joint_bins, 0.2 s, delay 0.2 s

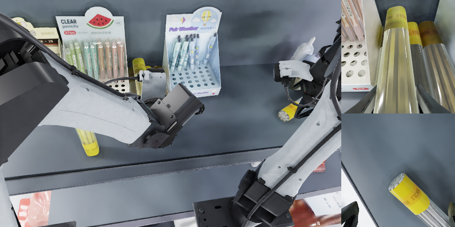R joints -44 106 79 -67 -6 -116, 242 -443 72, 2 11 -99, 95 -32 -1, 98. L joints -62 108 51 1 -53 -42, 302 -46 51, 86 8 -50, 2 -99 -11, 38. Camera -85 -10 546, 55 -16 -82, -17 -98 8

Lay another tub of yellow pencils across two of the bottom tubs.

128 128 128 128 128 128 255 128 128 126 131 128 129 139
